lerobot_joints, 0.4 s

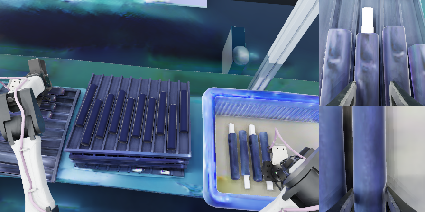R joints -44 127 54 -4 -14 -44, 291 -449 61, 33 3 -94, 3 -100 -2, 31. L joints 22 160 118 -28 -36 -61, 482 530 69, 3 64 -77, 100 -2 2, 35. Camera 8 -46 1051, 46 3 -89, 10 -100 2
{"right_j1.pos": -43.8, "right_j2.pos": 126.7, "right_j3.pos": 54.2, "right_j4.pos": -4.2, "right_j5.pos": -14.2, "right_j6.pos": -43.6, "right_grip.pos": 35, "left_j1.pos": 21.9, "left_j2.pos": 160.0, "left_j3.pos": 117.7, "left_j4.pos": -28.4, "left_j5.pos": -35.9, "left_j6.pos": -60.8, "left_grip.pos": 39}

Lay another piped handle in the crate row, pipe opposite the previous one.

{"right_j1.pos": -43.8, "right_j2.pos": 127.3, "right_j3.pos": 53.6, "right_j4.pos": -3.0, "right_j5.pos": -13.8, "right_j6.pos": -44.2, "right_grip.pos": 52, "left_j1.pos": 21.8, "left_j2.pos": 162.2, "left_j3.pos": 118.1, "left_j4.pos": -28.4, "left_j5.pos": -36.1, "left_j6.pos": -60.2, "left_grip.pos": 0}
